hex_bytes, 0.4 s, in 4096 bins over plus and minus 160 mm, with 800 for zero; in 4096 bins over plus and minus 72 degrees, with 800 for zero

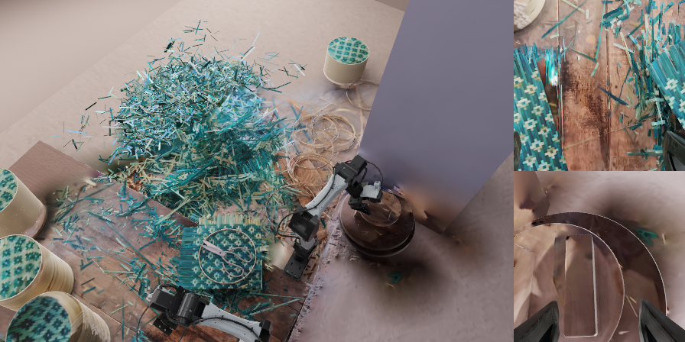R 453 1406 743, 68 65 -34, -46 1 -89, 58. L -293 1390 339, -41 89 22, 51 2 86, 98. Camera 1751, 0 84 54, 100 0 0

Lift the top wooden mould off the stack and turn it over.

80480E9677FE80C7FC67D800800800800800800000
